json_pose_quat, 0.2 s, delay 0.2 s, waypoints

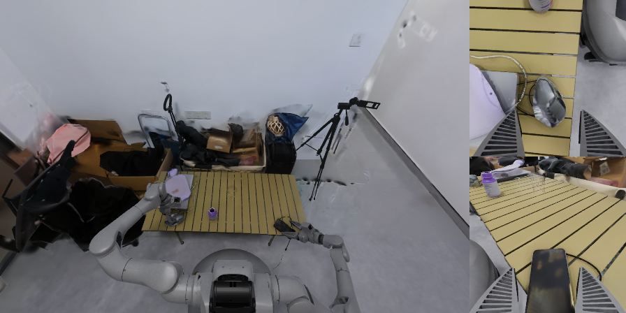R 410 -380 53, 52 60 -61, 75 -66 -1, 98. L 468 403 142, 7 0 -100, -100 -5 -7, 96. Camera -103 10 1340, 67 -2 -74, 0 -100 2
{"right": {"position": [0.410, -0.380, 0.053], "rotation": [0.187, -0.819, -0.368, -0.398], "gripper": 0.098}, "left": {"position": [0.468, 0.403, 0.142], "rotation": [0.025, -0.723, 0.689, -0.027], "gripper": 0.096}}

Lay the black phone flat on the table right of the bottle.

{"right": {"position": [0.423, -0.368, 0.021], "rotation": [0.187, -0.819, -0.370, -0.397], "gripper": 0.097}, "left": {"position": [0.469, 0.403, 0.143], "rotation": [0.025, -0.723, 0.690, -0.027], "gripper": 0.098}}
